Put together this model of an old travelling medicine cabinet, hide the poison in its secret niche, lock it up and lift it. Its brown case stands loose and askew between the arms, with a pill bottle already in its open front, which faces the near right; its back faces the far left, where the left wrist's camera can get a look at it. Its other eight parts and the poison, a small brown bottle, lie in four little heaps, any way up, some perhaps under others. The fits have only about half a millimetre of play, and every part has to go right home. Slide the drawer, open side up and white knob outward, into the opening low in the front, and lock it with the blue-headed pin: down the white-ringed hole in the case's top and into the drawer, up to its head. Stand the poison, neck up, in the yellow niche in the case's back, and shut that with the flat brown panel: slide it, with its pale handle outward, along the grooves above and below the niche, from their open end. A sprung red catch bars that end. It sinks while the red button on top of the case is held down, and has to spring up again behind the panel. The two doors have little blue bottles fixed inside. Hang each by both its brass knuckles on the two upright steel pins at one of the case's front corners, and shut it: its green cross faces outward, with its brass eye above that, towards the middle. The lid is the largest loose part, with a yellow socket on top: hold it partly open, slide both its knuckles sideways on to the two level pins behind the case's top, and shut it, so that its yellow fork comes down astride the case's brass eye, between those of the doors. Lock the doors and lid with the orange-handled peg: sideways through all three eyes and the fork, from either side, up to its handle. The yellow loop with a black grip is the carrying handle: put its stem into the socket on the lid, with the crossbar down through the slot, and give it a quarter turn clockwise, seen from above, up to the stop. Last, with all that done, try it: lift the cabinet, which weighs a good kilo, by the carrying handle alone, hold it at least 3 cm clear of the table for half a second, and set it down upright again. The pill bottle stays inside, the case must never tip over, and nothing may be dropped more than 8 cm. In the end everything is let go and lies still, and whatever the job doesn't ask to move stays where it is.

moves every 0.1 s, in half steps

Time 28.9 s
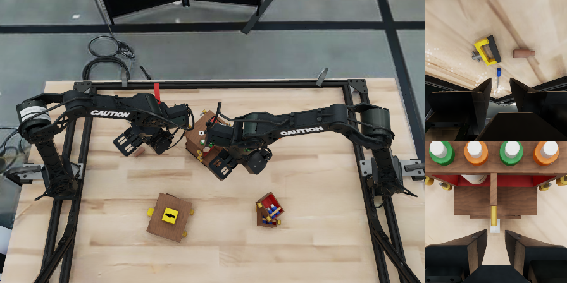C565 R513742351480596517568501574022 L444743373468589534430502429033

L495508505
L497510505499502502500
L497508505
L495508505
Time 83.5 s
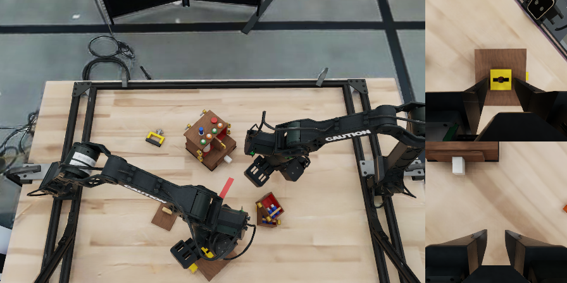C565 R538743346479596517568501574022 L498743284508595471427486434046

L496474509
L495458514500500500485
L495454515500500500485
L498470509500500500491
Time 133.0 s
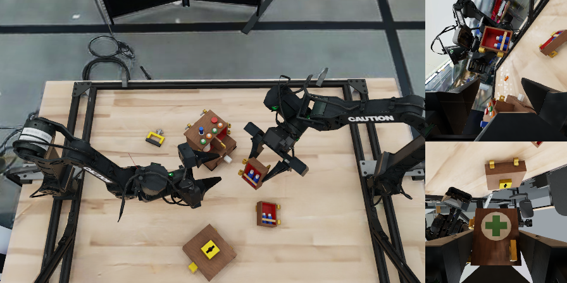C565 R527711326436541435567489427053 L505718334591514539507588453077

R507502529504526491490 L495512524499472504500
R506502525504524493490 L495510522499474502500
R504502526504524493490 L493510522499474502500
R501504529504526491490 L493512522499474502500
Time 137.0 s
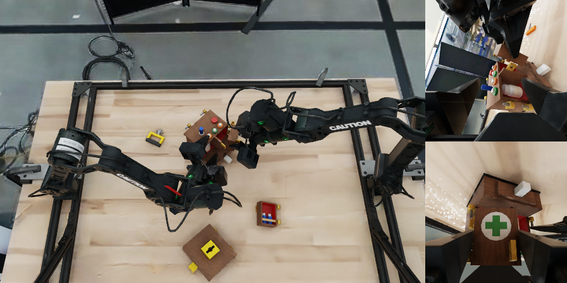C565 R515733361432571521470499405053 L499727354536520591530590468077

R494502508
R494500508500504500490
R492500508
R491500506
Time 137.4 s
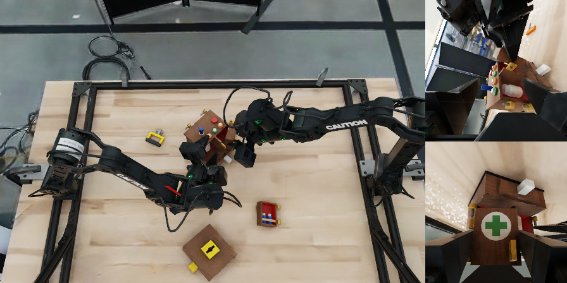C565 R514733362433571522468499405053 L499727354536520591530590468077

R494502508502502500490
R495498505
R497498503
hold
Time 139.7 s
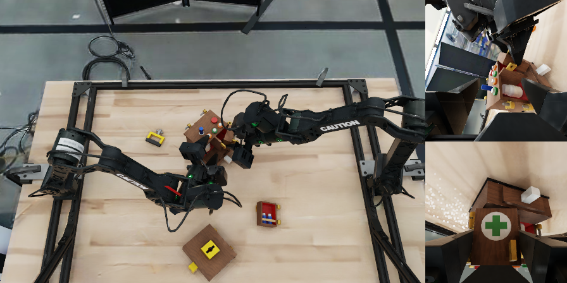C565 R513737363434571523468500405053 L499727354536520591530590468077

R500506500
R500506500
R500506500
R500504500
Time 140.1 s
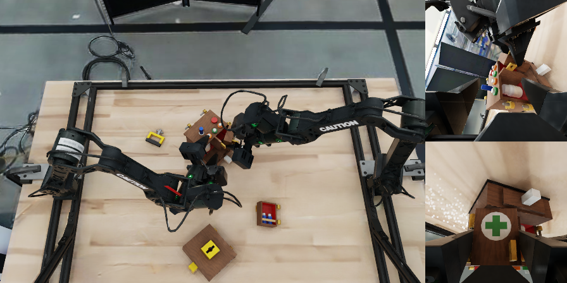C565 R513738363434571523468500405053 L499727354536520591530590468077

hold
hold
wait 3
L498474500
L498448500
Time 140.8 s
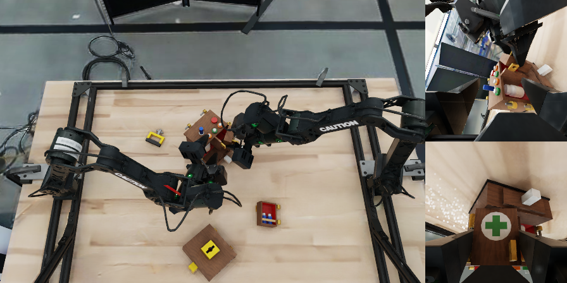C565 R513738363434571523468500405053 L499724354536520591530590468077

L498422500
L496412501
L498416499
L498426500
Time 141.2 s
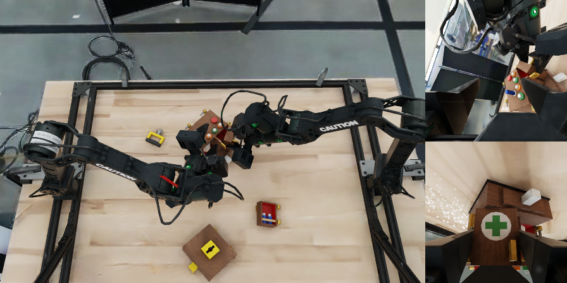C565 R513738363433571523468500405053 L499708354536520591530590468077

L498460500
L500486500
hold
hold
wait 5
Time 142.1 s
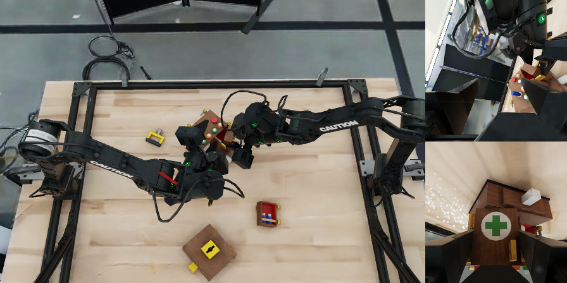C565 R513738363433571523468500405053 L499705354536520591530590468077

R500502500500500500514
R502502500500500500507
R502502500500500500505
hold
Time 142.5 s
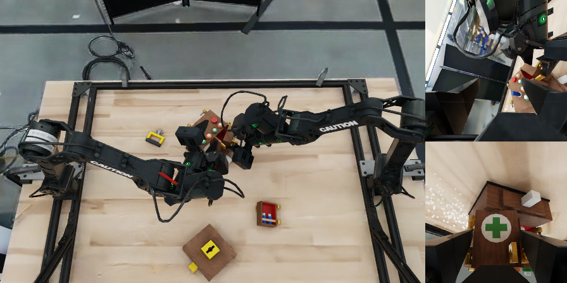C565 R513739363434571523468500405059 L499705354536520591530590468077

hold
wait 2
R513486495
R527472492
R541464482501500504500
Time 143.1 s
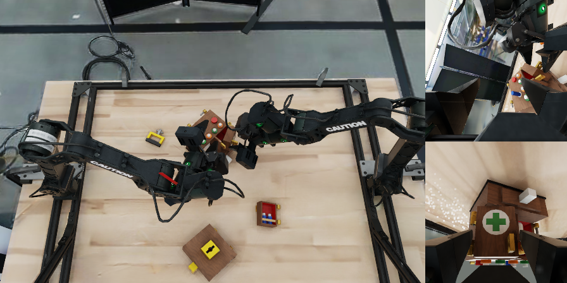C565 R517735362433571523468500405059 L499705354536520591530590468077

R548460476502500508500
R551462465504500516500
R548464458507500523500
R530482472506500515500
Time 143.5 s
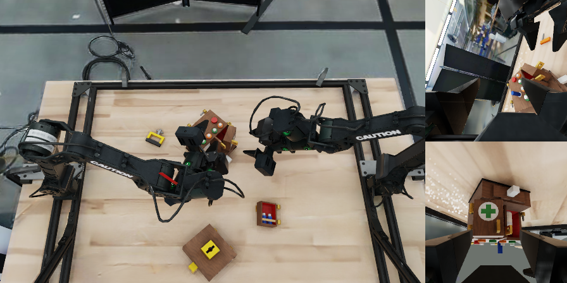C565 R526728355426562525469500405059 L499705354536520591530590468077

R501510477506500517500
R480530476508502525500
R466548477508500525500
R456550488505500521500
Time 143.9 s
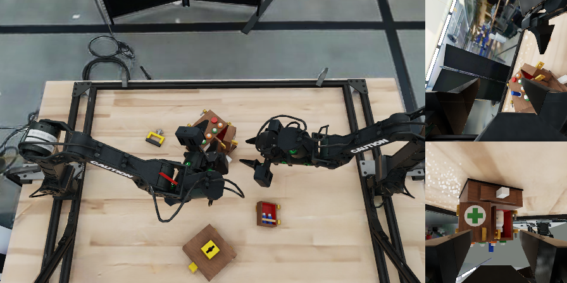C565 R522734351417549527469500405059 L499705354536520591530590468077

R470538497503500512500
R473528498504500507500
R467526501504502507500
R474518502501502506500
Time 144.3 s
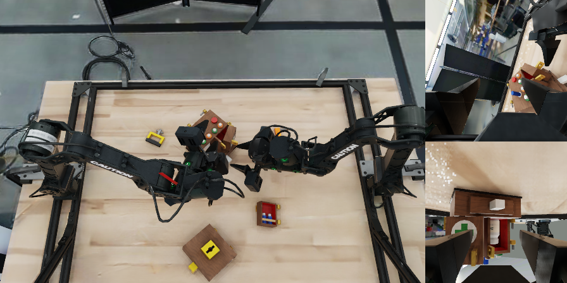C565 R516740350415544528469500405059 L499705354536520591530590468077

R480504503
R479500505
R474498502
R478500501
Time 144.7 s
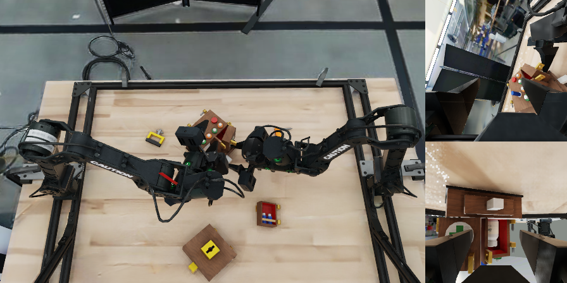C565 R511741351415543529468500405059 L499705354536520591530590468077

R484500502
R486500501
R488500501
R490500500
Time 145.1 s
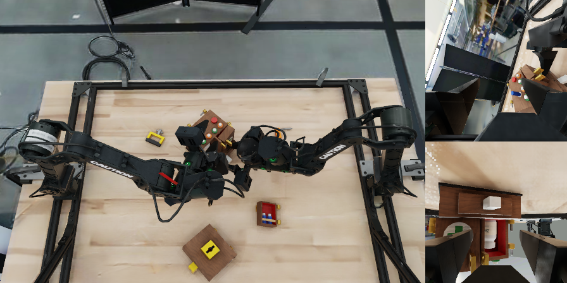C565 R509741351415543529468500405059 L499705354536520591530590468077

R488498503
R490500502
R493500504
R495498503
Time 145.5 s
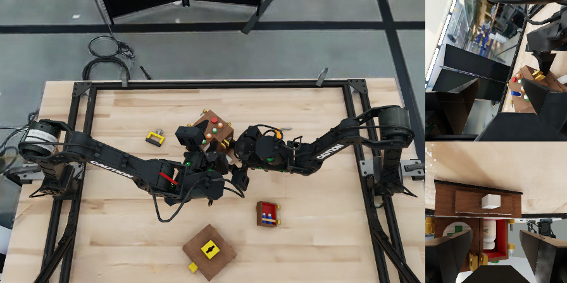C565 R507741351415543529468500405059 L499705354536520591530590468077

hold
hold
R499498504
hold
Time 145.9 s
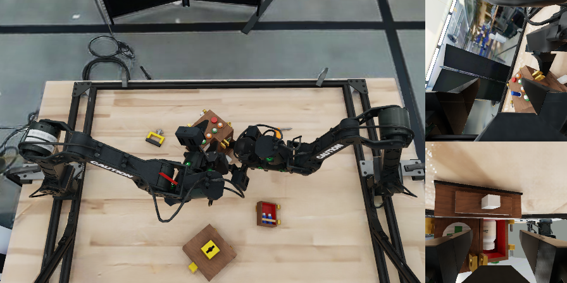C565 R507741351415544528468500405059 L499705354536520591530590468077

L494500499
L487500499
L487500497
L489500496
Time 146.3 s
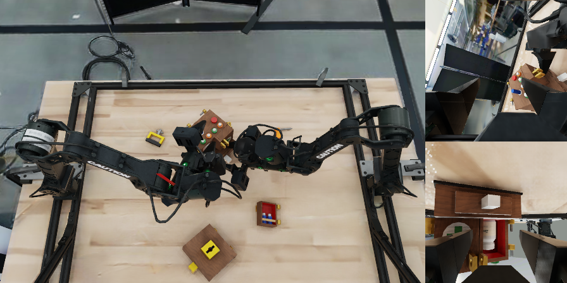C565 R507741351415544528469500405059 L498705353536520591530590468077

L489500496
L489500498
L489500498
L490502500
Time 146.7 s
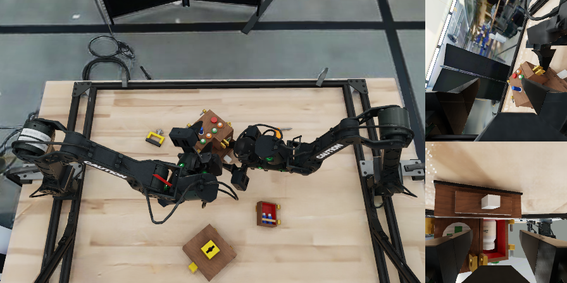C565 R507741351415544528469500405059 L496705353536520591530590468077

L491500498
L491500498
L491500496
L491500498
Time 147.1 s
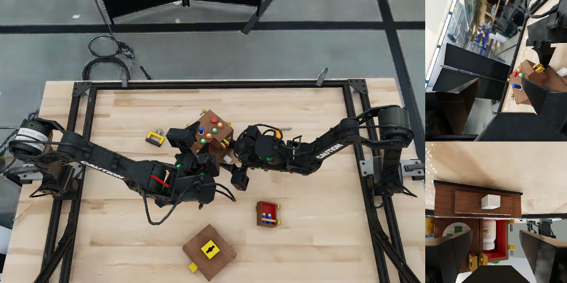C565 R507741352415544528468500405059 L494705352536520591530590468077

L489500498
L491500498
L491500498
L496500499
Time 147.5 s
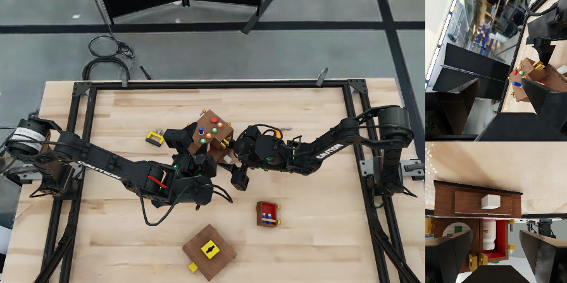C565 R507741352415544528468500405059 L492705352536520591530590468077

hold
hold
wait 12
R518496488
R536494477
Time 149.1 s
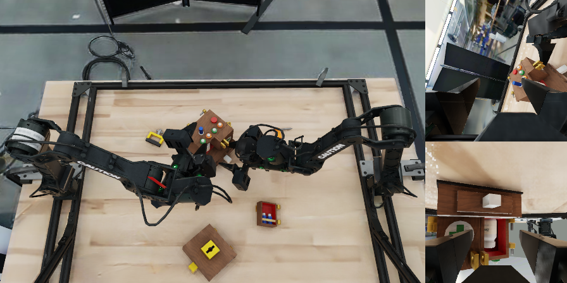C565 R509740351415543529468500405059 L492705352536520591530590468077

R551500461498496492500
R553504453494492485500
R556508448493490479468
R555510446493488477468
